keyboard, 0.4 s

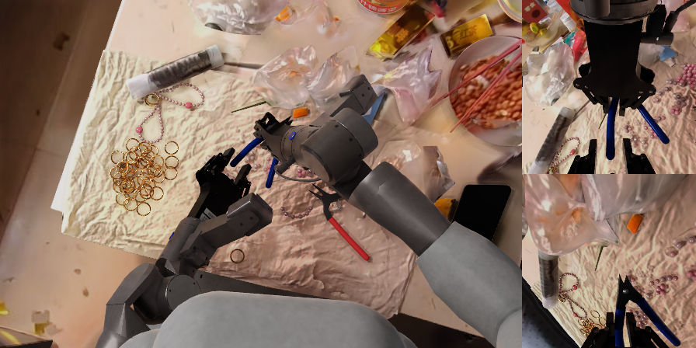R 4 1179 274, -39 89 26, 52 44 -73, 14. L -39 1169 230, 38 46 80, 66 48 -58, 31. Camera 1277, 0 98 18, 100 0 0

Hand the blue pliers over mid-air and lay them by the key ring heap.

R> x14 L> d3 f4 w7 x1
